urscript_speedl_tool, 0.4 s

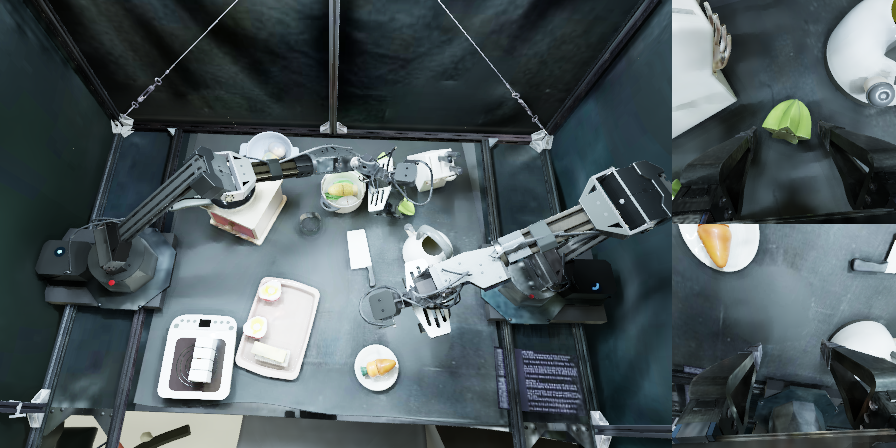R 193 911 217, 1 100 1, -25 -1 97, 58. L 187 1013 516, 65 74 -15, -21 -1 -98, 62. Camera 1040, 2 91 41, 100 -2 0

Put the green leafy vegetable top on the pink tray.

speedl(in_tool([0.000, 0.000, 0.000, 0.00, 0.00, 0.00]), a=5) # right
rq_move(19) # right
speedl(in_tool([0.001, 0.002, 0.003, 0.00, 0.00, 0.00]), a=5) # left
rq_move(0) # left
